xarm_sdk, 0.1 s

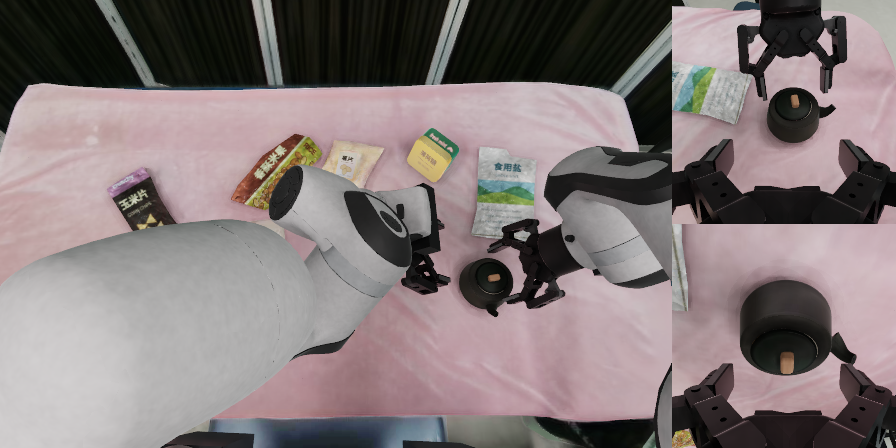R 374 -301 86, -10 49 -86, -98 -20 0, 85. L 382 -175 169, 3 -71 -71, -100 -5 0, 85. Camera 150 -8 862, 37 1 -93, 4 -100 1
right.set_servo_cartesian([374.2, -300.8, 85.5, 179.8, 30.2, -78.5])
right.set_gripper_position(849)
left.set_servo_cartesian([381.9, -175.1, 169.3, 179.6, -45.0, -86.8])
left.set_gripper_position(849)

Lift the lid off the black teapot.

right.set_servo_cartesian([373.7, -300.6, 85.4, 179.8, 30.2, -78.5])
left.set_servo_cartesian([383.7, -178.9, 162.6, 179.9, -45.1, -86.8])
